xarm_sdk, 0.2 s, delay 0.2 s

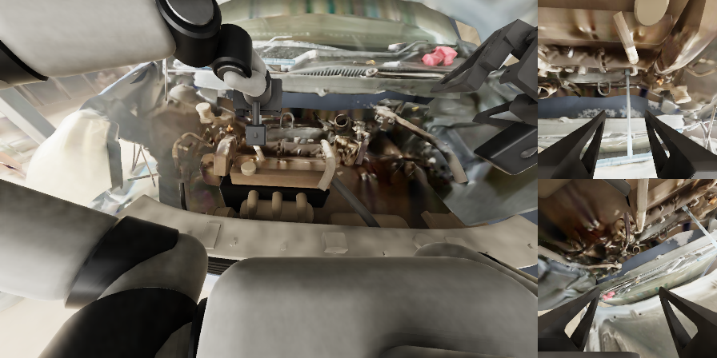R 326 -246 60, 79 3 -61, 27 88 39, 89. L 486 81 -31, 67 -2 -74, 3 100 0, 59. Base. Camera 65 62 158, 68 -1 -73, 0 -100 1
right.set_servo_cartesian([325.7, -245.5, 60.4, 147.3, 43.4, 139.2])
right.set_gripper_position(844)
left.set_servo_cartesian([485.8, 81.3, -30.6, 179.7, 42.4, 178.1])
left.set_gripper_position(560)
base.move(0.0, 0.0, 0.0)

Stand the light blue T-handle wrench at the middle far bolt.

left.set_servo_cartesian([486.0, 84.3, -31.5, 179.9, 42.0, 178.8])
left.set_gripper_position(567)
